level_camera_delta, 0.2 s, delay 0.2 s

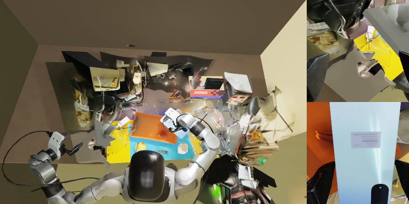R 123 1033 309, -18 97 15, 70 2 72, 74. L -351 852 191, 45 58 68, 85 -5 -53, 82. Camera 1113, 0 92 40, 100 0 0

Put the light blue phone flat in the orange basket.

R475497503502489500486
